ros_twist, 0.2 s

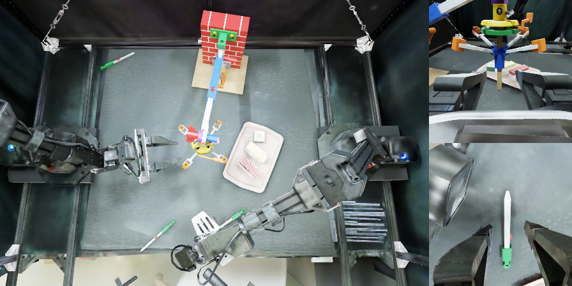R -243 -32 30, 8 -12 -99, 83 56 0, 31. L -14 91 149, 16 -98 -10, -99 -16 0, 37. Camera -165 -10 877, 23 -1 -97, -1 -100 1

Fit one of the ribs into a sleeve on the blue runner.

right_twist: {linear: {x: 0.001, y: 0.000, z: -0.027}, angular: {x: 0.00, y: 0.00, z: 0.00}}
right_gripper: {position: 0.031}
left_twist: {linear: {x: 0.000, y: 0.000, z: -0.003}, angular: {x: 0.00, y: 0.00, z: 0.00}}
left_gripper: {position: 0.038}
